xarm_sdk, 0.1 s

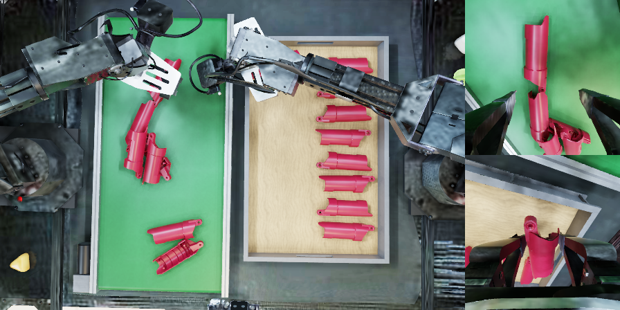R 220 -47 99, 12 -20 -97, 95 29 6, 40. L 180 179 149, 9 -6 -99, -39 -92 2, 64. Camera 10 -1 885, 3 3 -100, 2 -100 -3
right.set_servo_cartesian([219.9, -47.2, 99.0, 176.4, 12.9, 106.3])
right.set_gripper_position(529)
left.set_servo_cartesian([180.3, 179.5, 148.7, 179.0, -6.3, -23.1])
left.set_gripper_position(835)

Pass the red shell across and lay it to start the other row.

right.set_servo_cartesian([233.0, -59.8, 101.9, 178.8, 14.6, 96.2])
right.set_gripper_position(6)
left.set_servo_cartesian([183.1, 189.3, 138.9, 180.2, -6.3, -25.2])
left.set_gripper_position(839)
